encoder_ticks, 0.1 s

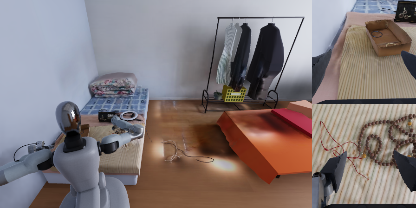R joints 2 40 -39 82 107 -42 43, 670 -301 60, 55 -1 -83, -2 -100 -1, 64. L joints -26 23 83 -133 -74 -6 -9, 442 332 236, 93 -23 -31, -24 -97 -1, 92. Camera -924 -256 1275, 82 -29 -49, -33 -94 0
2076,2505,1607,2983,3261,1571,2538,64,1753,2308,2995,535,1208,1979,1945,92

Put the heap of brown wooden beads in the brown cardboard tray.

2137,2511,1522,2957,3293,1590,2522,64,1758,2334,2995,528,1219,1968,1961,92
